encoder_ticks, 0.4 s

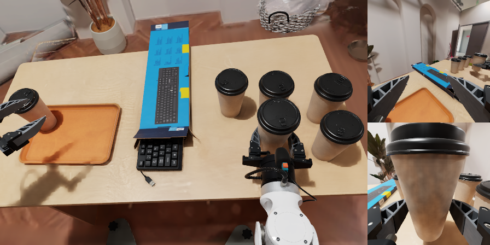R joints -114 -65 97 -106 26 1 -2, 469 -334 114, 99 -3 -13, -3 -100 0, 69. L joints 113 -35 -101 -110 -51 4 -28, 456 243 236, 78 -61 -14, -62 -78 0, 82. Camera 138 -210 703, 51 15 -84, 7 -99 -13
751,1307,3157,842,2344,2064,2024,69,3338,1652,898,793,1463,2093,1729,82

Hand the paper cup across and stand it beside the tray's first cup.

724,1340,3196,755,2374,2130,2091,62,3298,1668,937,808,1460,2089,1686,83
